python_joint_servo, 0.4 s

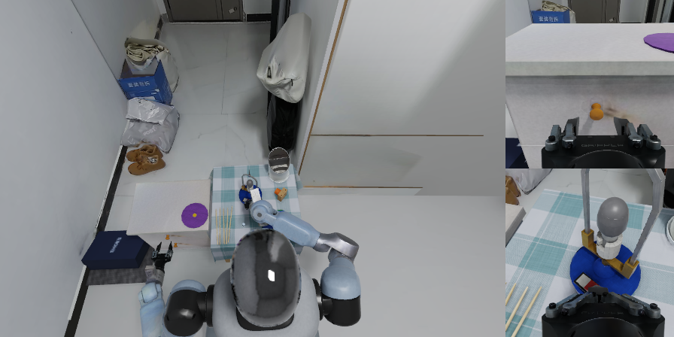R joints -25 70 -31 96 86 -39 64, 535 24 48, 57 16 -81, 25 -97 -2, 0. L joints 87 -70 -52 -77 -22 -9 24, 371 484 -74, 91 0 -42, 1 -100 0, 52. Camera -81 20 1327, 54 -1 -84, -5 -100 -2
right.servo_j([-0.436, 1.224, -0.537, 1.670, 1.495, -0.672, 1.109])
right.gripper.move(0.000)
left.servo_j([1.527, -1.213, -0.899, -1.338, -0.378, -0.156, 0.426])
left.gripper.move(0.052)

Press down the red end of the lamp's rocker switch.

right.servo_j([-0.348, 1.233, -0.630, 1.631, 1.574, -0.627, 1.143])
left.gripper.move(0.050)
